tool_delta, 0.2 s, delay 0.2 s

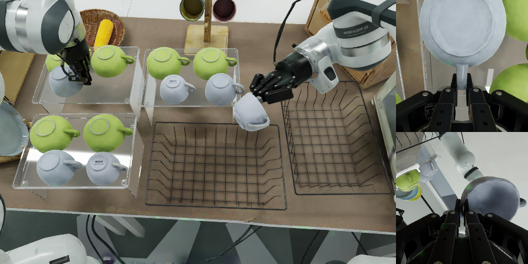R 100 582 390, -81 12 -58, 45 -51 -73, 7. L -340 678 545, -7 100 -1, 1 1 100, 12. Camera 855, -3 88 48, 100 3 0

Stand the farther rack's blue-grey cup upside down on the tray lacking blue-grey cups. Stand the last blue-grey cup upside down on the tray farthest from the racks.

R500503500501499500494 L501501497500500500488
